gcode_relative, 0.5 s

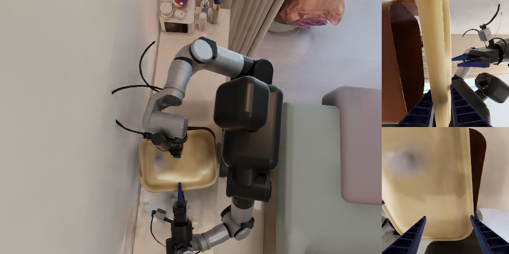R 253 84 304, -6 8 -99, 7 -99 -9, 80. L 238 254 238, 22 -97 11, 2 12 99, 27. Camera 200 178 1227, 2 -17 -98, -99 -13 0

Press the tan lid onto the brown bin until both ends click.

T1 G91 G1 X0.0 Y0.0 Z0.0 A0.0 B0.0 C0.0 S80.5
T2 G91 G1 X7.6 Y-33.7 Z10.4 A3.4 B-0.9 C-6.5 S0.0
